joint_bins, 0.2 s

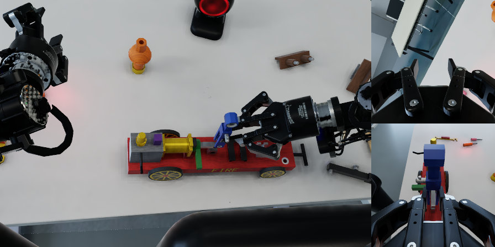R joints 81 -29 -39 83 77 30 -27, 313 -38 148, 0 86 -51, 100 0 0, 21. L joints -92 57 36 -109 -62 13 -34, 483 294 243, 88 -9 -47, -45 -46 -76, 52. Camera 3 197 883, 41 -18 -89, -9 -98 16

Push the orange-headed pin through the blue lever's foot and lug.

126 130 128 127 126 131 131 0 128 128 128 128 128 128 128 158
